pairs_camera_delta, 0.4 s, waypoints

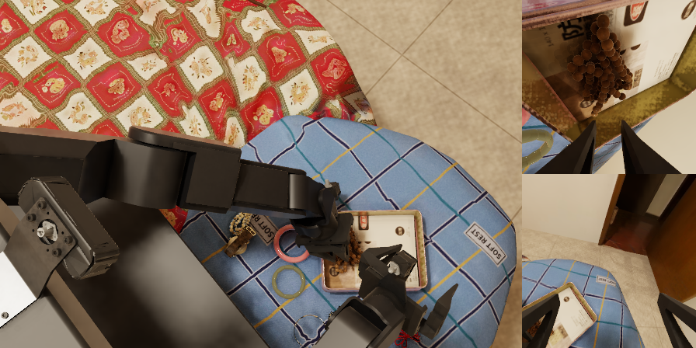R 248 147 985, 70 -45 55, 71 52 -48, 100. L 151 157 1241, 41 65 65, 88 -9 -47, 24. Camera 1285, 0 -32 -95

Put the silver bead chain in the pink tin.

R: grip=-1 | L: position x=-1 y=+0 z=+0 rotation rx=+0.3 ry=+0.3 rz=-0.1 grip=-1
